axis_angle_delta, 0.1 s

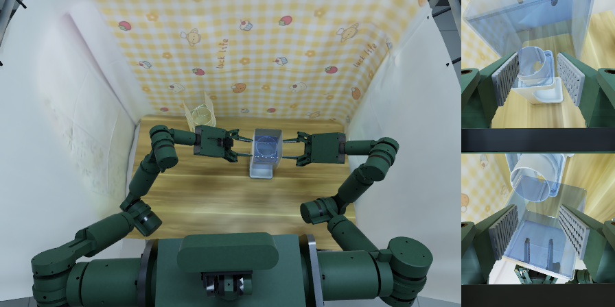R 407 -207 321, 28 64 -71, -95 8 -30, 47. L 419 -76 317, 10 -77 -63, -97 8 -24, 45. Camera 30 -4 1302, 35 -1 -94, -3 -100 0

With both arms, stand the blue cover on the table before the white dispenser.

right position: -1.3 0.6 0.1; rotation: 0.63 -0.09 0.77 0.6; gripper: 4.8
left position: -1.4 0.2 0.1; rotation: -0.89 0.46 0.06 0.6; gripper: 4.5
